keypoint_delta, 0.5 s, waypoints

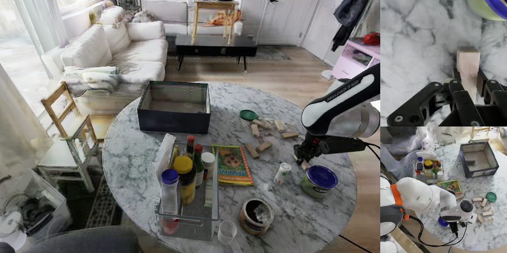R 471 584 532, 0 100 -1, -99 0 -17, 25. Camera 597, 3 63 78, 100 -5 0

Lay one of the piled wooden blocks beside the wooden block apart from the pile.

R500488499511499502488499498
